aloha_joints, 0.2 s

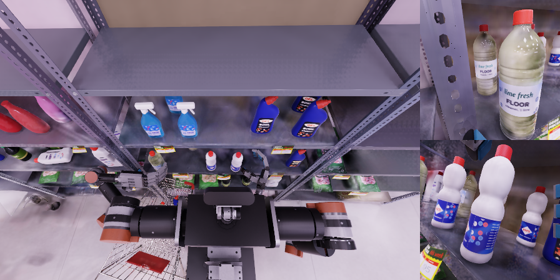R joints 96 -101 17 69 -99 -97 -3, 350 -152 147, 48 87 -9, -80 48 35, 116, tips -101 -42 147, -147 -178 139, -119 -197 137, -90 -214 134. L joints -86 -56 -143 101 -132 -130 -53, 328 473 131, 94 -3 -35, 10 -94 33, 144, tips -104 36 147, -156 203 128, -127 221 126, -95 234 127. Camera -104 43 1227, 50 3 -86, 1 -100 -2
[-1.508, -0.980, -2.499, 1.767, -2.307, -2.263, -0.920, 0.99, -0.104, 0.036, 0.147, -0.156, 0.203, 0.128, -0.127, 0.221, 0.126, -0.095, 0.234, 0.127, 1.669, -1.769, 0.300, 1.210, -1.735, -1.685, -0.060, 0.82, -0.101, -0.042, 0.147, -0.147, -0.178, 0.139, -0.119, -0.197, 0.137, -0.090, -0.214, 0.134]

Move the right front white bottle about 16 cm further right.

[-1.508, -0.980, -2.499, 1.767, -2.307, -2.263, -0.920, 0.99, -0.104, 0.036, 0.147, -0.156, 0.203, 0.128, -0.127, 0.221, 0.126, -0.095, 0.234, 0.127, 1.691, -1.759, 0.271, 1.217, -1.696, -1.682, -0.049, 0.84, -0.101, -0.042, 0.147, -0.147, -0.178, 0.139, -0.119, -0.197, 0.137, -0.090, -0.214, 0.134]
